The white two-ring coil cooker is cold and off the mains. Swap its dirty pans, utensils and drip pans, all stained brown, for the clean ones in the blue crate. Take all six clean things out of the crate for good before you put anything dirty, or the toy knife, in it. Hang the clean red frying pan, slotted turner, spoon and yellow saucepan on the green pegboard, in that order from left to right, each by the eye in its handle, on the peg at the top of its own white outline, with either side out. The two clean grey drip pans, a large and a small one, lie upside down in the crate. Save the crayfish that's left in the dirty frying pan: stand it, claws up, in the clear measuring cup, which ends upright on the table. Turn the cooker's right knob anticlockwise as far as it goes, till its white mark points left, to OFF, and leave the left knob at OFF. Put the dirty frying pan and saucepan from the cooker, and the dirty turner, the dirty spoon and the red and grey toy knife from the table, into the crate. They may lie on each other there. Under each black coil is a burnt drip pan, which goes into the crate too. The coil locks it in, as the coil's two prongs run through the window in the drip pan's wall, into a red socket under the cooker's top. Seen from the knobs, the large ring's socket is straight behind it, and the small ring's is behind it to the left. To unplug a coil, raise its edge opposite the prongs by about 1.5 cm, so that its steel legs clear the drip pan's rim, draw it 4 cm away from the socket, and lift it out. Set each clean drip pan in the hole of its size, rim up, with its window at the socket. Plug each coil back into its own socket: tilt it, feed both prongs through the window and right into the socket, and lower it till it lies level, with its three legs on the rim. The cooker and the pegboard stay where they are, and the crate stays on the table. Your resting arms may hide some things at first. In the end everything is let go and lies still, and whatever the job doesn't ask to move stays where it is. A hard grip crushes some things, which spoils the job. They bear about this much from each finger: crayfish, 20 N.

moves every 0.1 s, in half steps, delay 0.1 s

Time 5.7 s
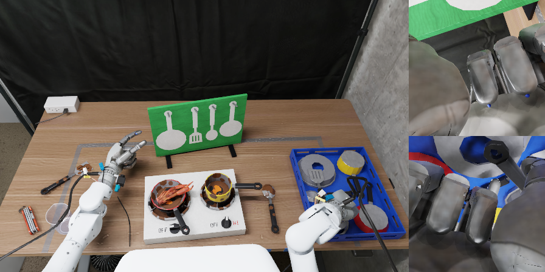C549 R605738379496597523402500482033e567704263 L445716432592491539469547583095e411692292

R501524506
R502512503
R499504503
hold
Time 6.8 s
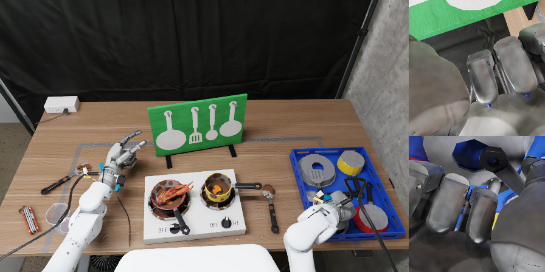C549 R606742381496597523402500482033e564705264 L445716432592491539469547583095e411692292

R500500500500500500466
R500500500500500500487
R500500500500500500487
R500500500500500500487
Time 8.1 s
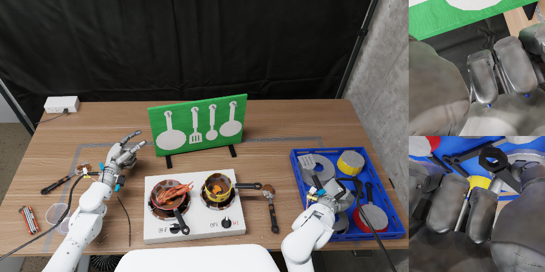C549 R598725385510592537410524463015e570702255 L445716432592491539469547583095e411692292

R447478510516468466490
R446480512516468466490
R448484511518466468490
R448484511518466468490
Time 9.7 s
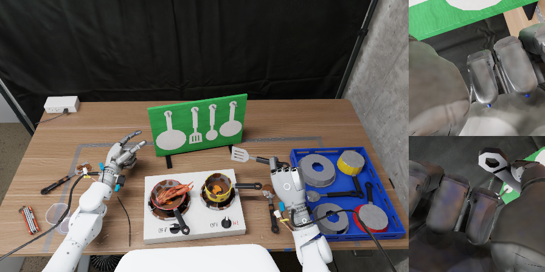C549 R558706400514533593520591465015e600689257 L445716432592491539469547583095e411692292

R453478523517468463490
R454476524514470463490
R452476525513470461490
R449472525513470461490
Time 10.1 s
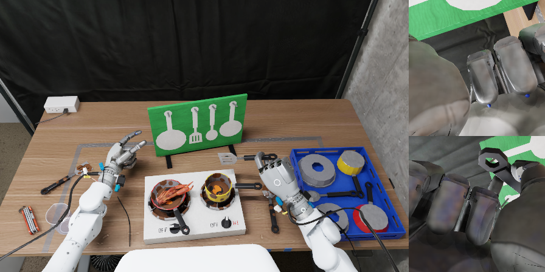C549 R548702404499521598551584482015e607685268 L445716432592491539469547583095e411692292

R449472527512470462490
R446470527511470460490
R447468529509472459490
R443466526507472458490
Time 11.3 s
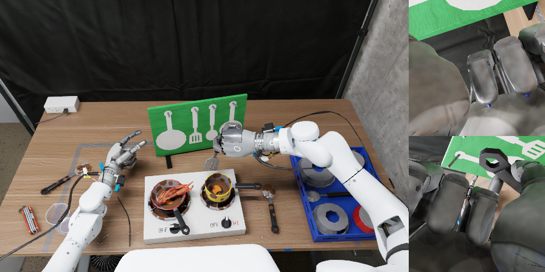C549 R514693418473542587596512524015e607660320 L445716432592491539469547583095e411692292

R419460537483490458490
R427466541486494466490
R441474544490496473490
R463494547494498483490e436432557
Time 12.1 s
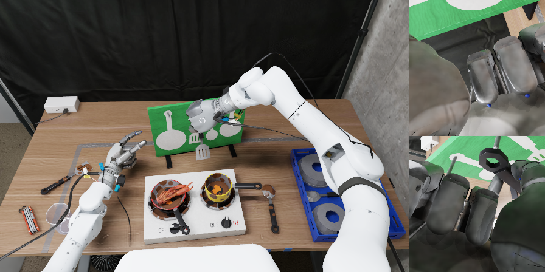C549 R497690433483559579595488529015e583642348 L445716432592491539469547583095e411692292

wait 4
R499502498
R499504498
R499506498
R498508497
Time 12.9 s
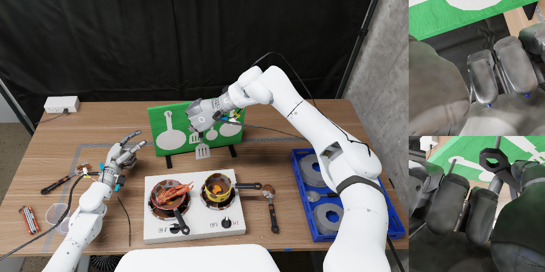C549 R497690434483559579595488529015e582642348 L445716432592491539469547583095e411692292

R497510502
R498510508
R497510511e496486505
R498506508e498486504
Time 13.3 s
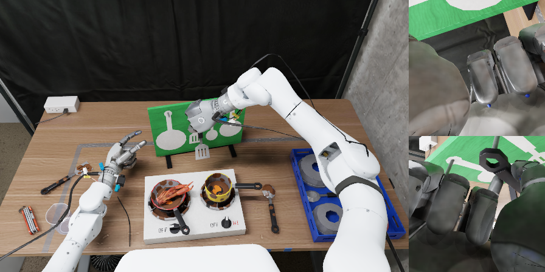C549 R496692434483559579595489530015e581642349 L445716432592491539469547583095e411692292

R503506512
R501508513
R497508511
R498506508
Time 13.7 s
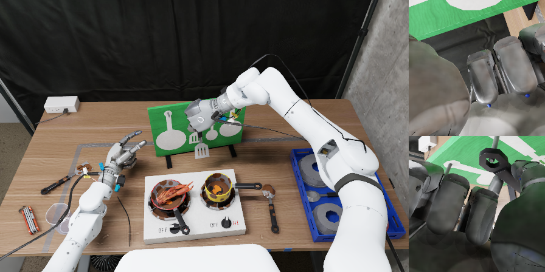C549 R496693437483559579595488529015e580640349 L445716432592491539469547583095e411692292

R499504510
R497506511
R496508512
R497506507
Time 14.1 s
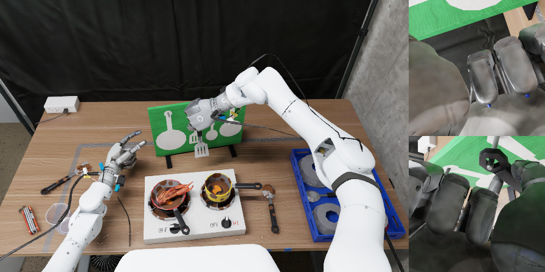C549 R496694439483559579595488529015e579640350 L445716432592491539469547583095e411692292

Re501488502
Re503488501
R506500506
R504500502
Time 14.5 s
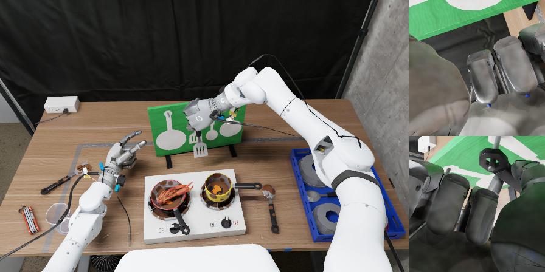C549 R495695439483559579595488529015e578639350 L445716432592491539469547583095e411692292

hold
hold
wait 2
R500502504504500502490
R500504507508500502490
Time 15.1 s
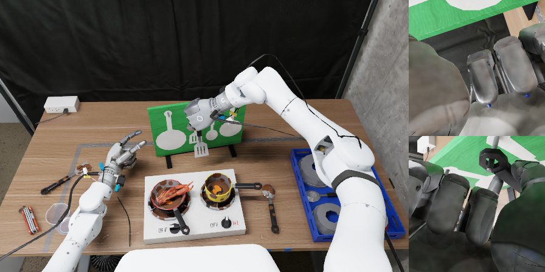C549 R495694440483558580595488529015e579640350 L445716432592491539469547583095e411692292

R499510510517500504490
R496512512523500507490
R496516512525500506490
R496516512525500506490
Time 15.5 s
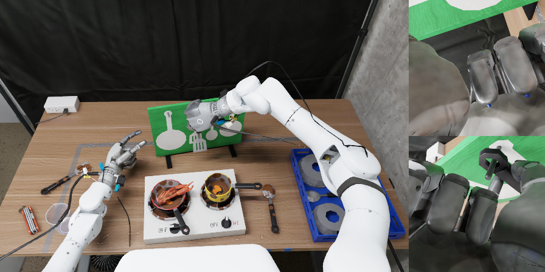C549 R495696443482545588595487527015e584645347 L445716432592491539469547583095e411692292

R496512509519498504490
R498510504512500504490
R498506501506500501519
R499504498500500500519
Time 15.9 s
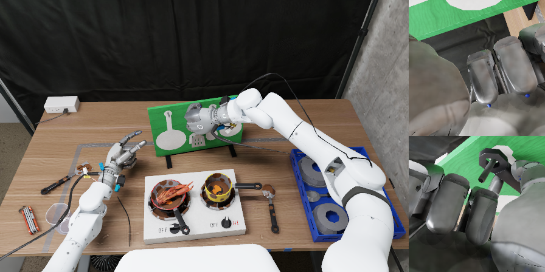C549 R494697445481535592596486525016e587649344 L445716432592491539469547583095e411692292

R500500500500500500514
hold
hold
hold
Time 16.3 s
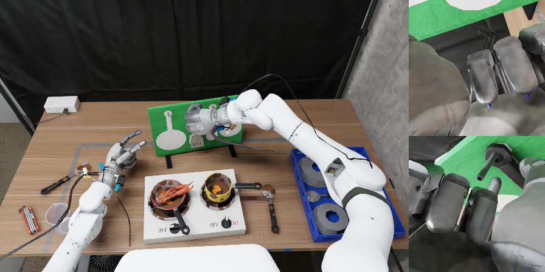C549 R494697444481535592596486525030e587650344 L445716432592491539469547583095e411692292

hold
R501498490
R504496481
R509494461
R512490448
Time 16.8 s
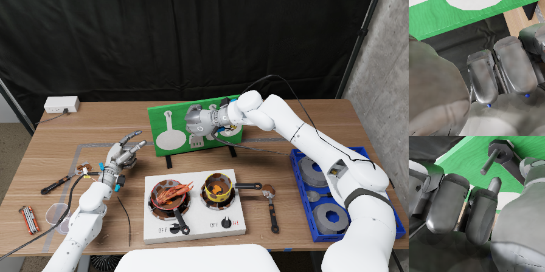C549 R495696441481535592596486525030e590650342 L445716432592491539469547583095e411692292

R512490440
R514490439
R511494453
R506498468
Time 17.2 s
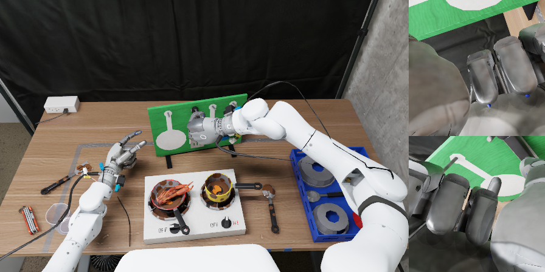C549 R498694430481535592596486525030e597650338 L445716432592491539469547583095e411692292

R504500483
R503502493e508492497
hold
hold
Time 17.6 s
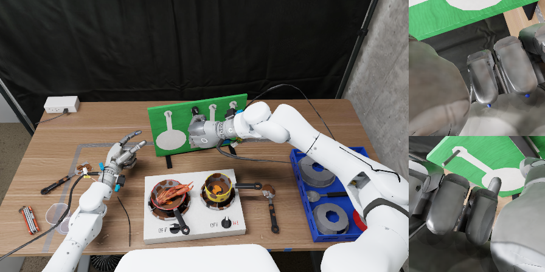C549 R498694428481535592596486525030e599650337 L445716432592491539469547583095e411692292

hold
hold
R499506503497506502500
R496508505494514501500
R495514510489526505500
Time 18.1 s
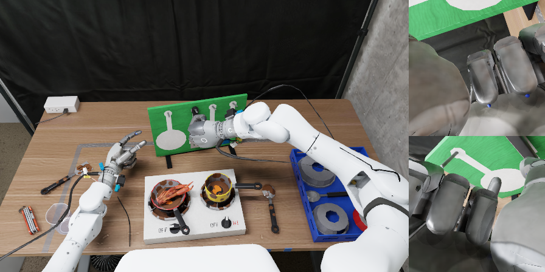C549 R498695429485537592597487521030e597651337 L445716432592491539469547583095e411692292

R494516513484536508500
R509528514484542508500
R519532512484546508500
R539542506485548510500
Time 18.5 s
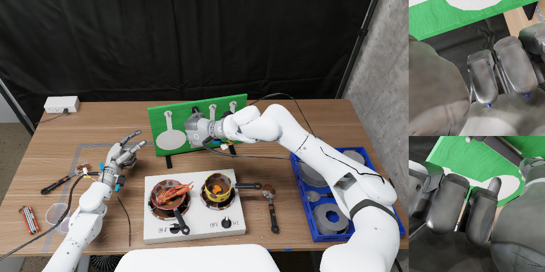C549 R500700431511547588599493492030e592658337 L445716432592491539469547583095e411692292

R552546500485546510500
R573554492486546511500
R585556489487548513500
R603560480487546513500
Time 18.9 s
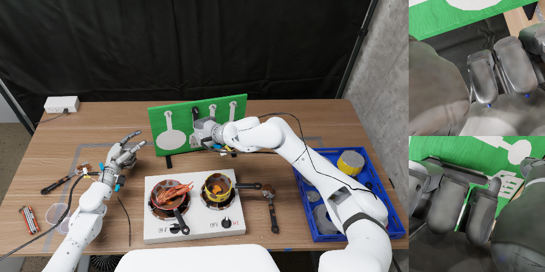C549 R514709431535556575591498459030e593667331 L445716432592491539469547583095e411692292

R611560473489544512500
R619556468490542511500
R618554462490538514500
R621548459491536515500
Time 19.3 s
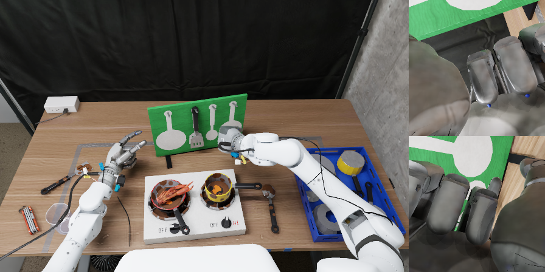C549 R536719425549565558575502434030e601672318 L445716432592491539469547583095e411692292

R624546460492536514500
R623542456491534513500
R625540450491530513500e558472423
R626534452492530514500e558460423
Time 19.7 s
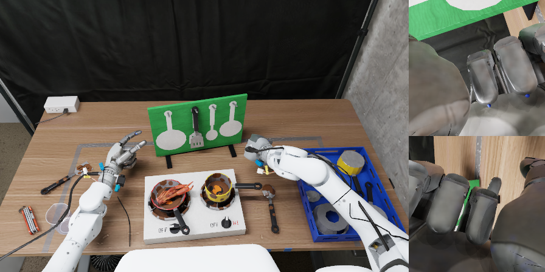C549 R560726417552574542557506418030e612671303 L445716432592491539469547583095e411692292

R629532450492528514500
R627528446492526514500
R629526445491528513500
R630524444491526513500
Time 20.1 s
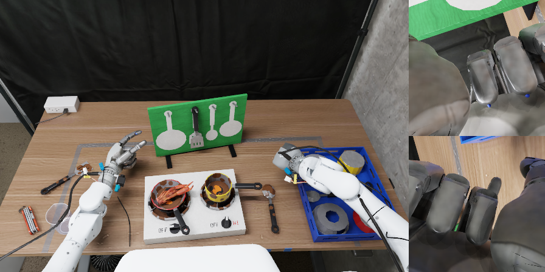C549 R584731408550582528539507408030e621662289 L445716432592491539469547583095e411692292

R629522442491524515500e518476427
R633518440490524514500e508498426
R630516437492526517500
R629508438492526517500
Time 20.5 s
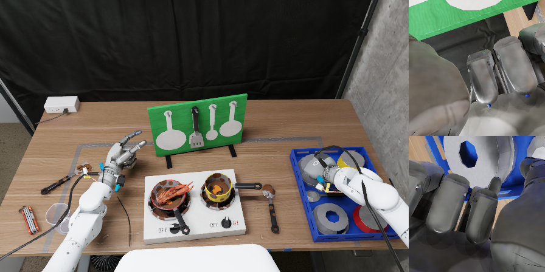C549 R608734397543589516524506403030e624658277 L445716432592491539469547583095e411692292

R629504435491524515500
R624500441492522514500
R618498443493522516500
R589498458496516512500
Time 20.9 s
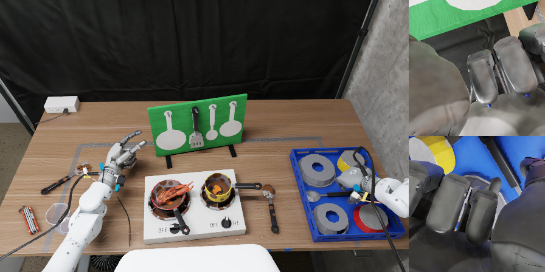C549 R630735385534594504509501400030e625657269 L445716432592491539469547583095e411692292

R565498471497512507500
R529498486498506504500
R511500495
hold
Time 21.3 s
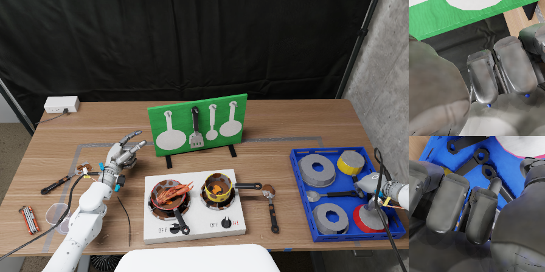C549 R638734381531595501504500400030e625656267 L445716432592491539469547583095e411692292

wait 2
R495504510
R489510521
R481522541
R471530556
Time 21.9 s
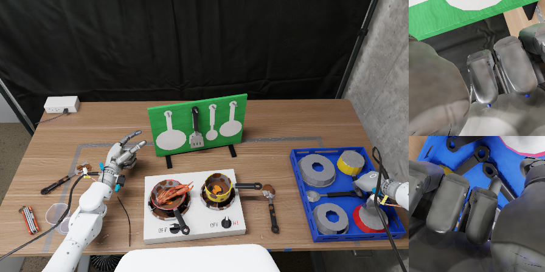C549 R637737385531595501504500400030e625656271 L445716432592491539469547583095e411692292

R469536560
R472538560
R485540545e484536546
R498540530e482540532
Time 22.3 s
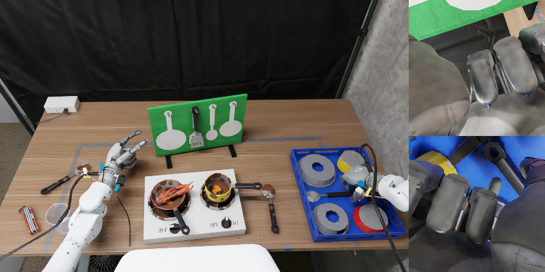C549 R633744395532595501504499400030e624658281 L445716432592491539469547583095e411692292

R499530517
R501520509
R502510503
R500506500
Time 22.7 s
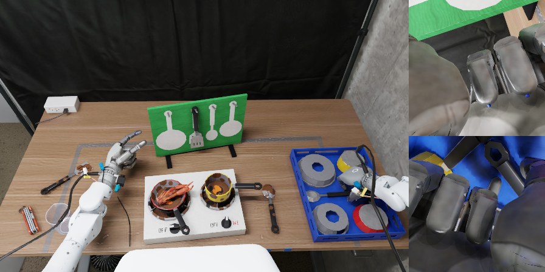C549 R633749397531595501504500400030e622663284 L445716432592491539469547583095e411692292

hold
hold
R498504501
R498506501
R498508501
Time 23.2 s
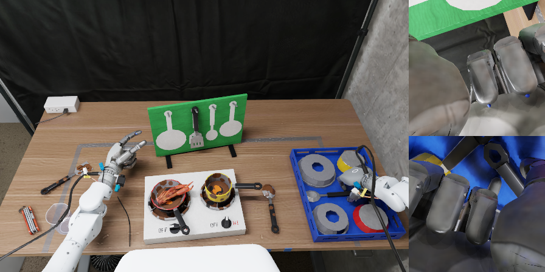C549 R633750397531595501504500400030e622663284 L445716432592491539469547583095e411692292

R498508501
R498508501
R498508501
R500504500501500502469
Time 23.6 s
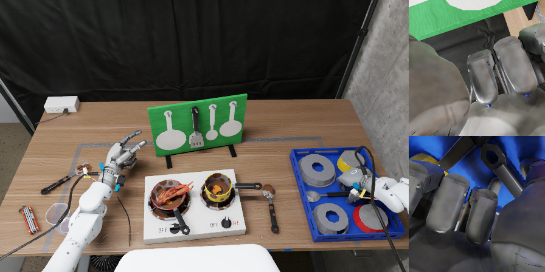C549 R633751397531595501504500400030e621664285 L445716432592491539469547583095e411692292

R499504498501500502469
R499502498500500500487
R500502500500500500487
R500502500500500500487
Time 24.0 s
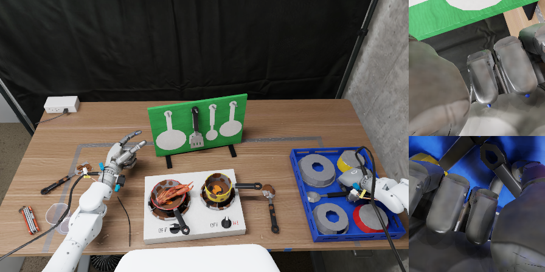C549 R633751397530595502504500400016e622663284 L445716432592491539469547583095e411692292

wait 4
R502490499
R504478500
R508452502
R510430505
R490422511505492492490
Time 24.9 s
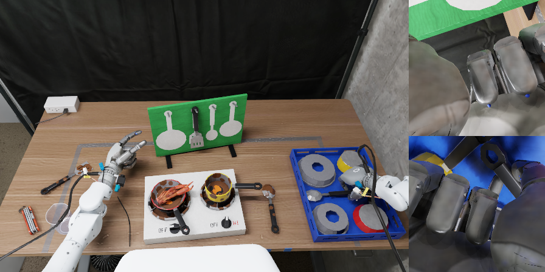C549 R634744397530595501504500400000e623661283 L445716432592491539469547583095e411692292

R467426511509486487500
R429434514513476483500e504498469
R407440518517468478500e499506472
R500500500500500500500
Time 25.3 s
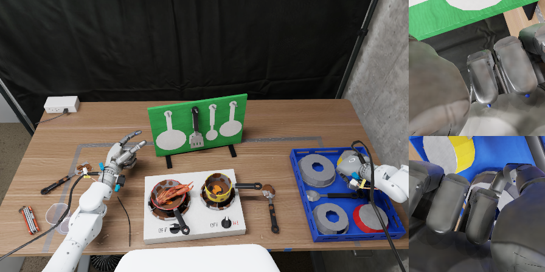C549 R623731400541590514520506402000e624658280 L445716432592491539469547583095e411692292

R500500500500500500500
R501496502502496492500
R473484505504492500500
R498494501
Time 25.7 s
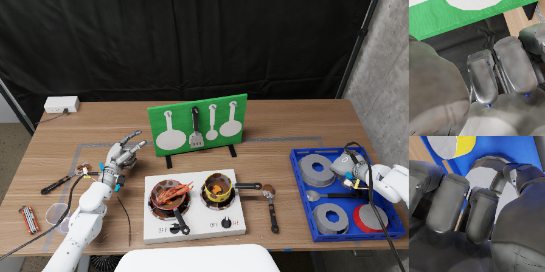C549 R623732400541590514520506402000e624658278 L445716432592491539469547583095e411692292

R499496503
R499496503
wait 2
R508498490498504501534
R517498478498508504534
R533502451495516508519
